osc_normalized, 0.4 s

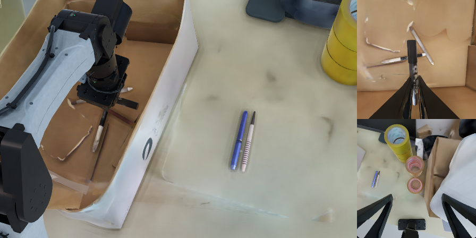R 274 -352 310, 50 1 -87, 0 -100 -1, 98. L 397 246 99, 9 16 -98, 96 -28 4, 14. Camera 0 -1 855, 41 12 -90, 5 -99 -11

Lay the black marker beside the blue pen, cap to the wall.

[0.000, 0.000, 0.000, 0.000, 0.000, 0.000, -1.00, 0.000, 0.002, -0.001, 0.000, 0.000, 0.000, 1.00]
